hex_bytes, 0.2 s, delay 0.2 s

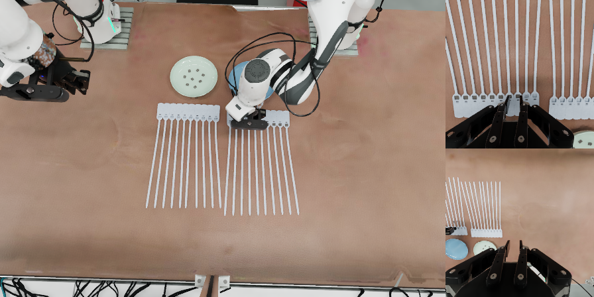R -384 659 384, -1 100 9, -100 -2 3, 27. L 101 982 437, -1 100 0, -100 -1 5, 28. Camera 1022, 1 95 31, 100 -1 0

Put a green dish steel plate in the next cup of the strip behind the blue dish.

62764690081082B7EBB2D69D5C38137FE80A7FAB2D
